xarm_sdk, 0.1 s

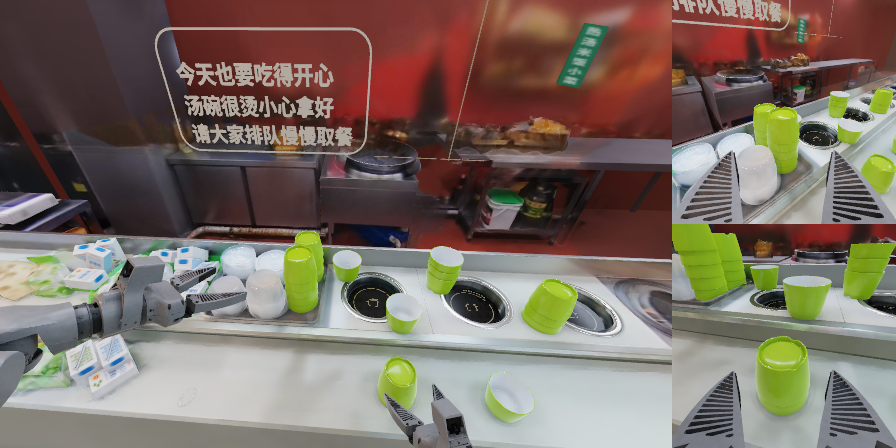R 402 -171 4, 86 14 -50, 17 -99 0, 118. L 528 279 266, 71 -59 -38, -64 -77 0, 119. Base. Camera 59 23 734, 84 -1 -54, -1 -100 0
right.set_servo_cartesian([401.6, -171.5, 4.3, 179.8, -60.1, 9.7])
right.set_gripper_position(832)
left.set_servo_cartesian([527.6, 278.8, 266.3, 179.9, -67.6, -39.7])
left.set_gripper_position(842)
base.move(0.0, 0.0, 0.0)

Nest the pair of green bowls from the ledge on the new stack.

right.set_servo_cartesian([429.6, -166.8, -12.1, 180.1, -60.1, 9.4])
right.set_gripper_position(850)
left.set_servo_cartesian([527.6, 279.0, 266.2, 179.9, -67.6, -39.7])
left.set_gripper_position(847)
base.move(-0.2, -0.2, 0.0)
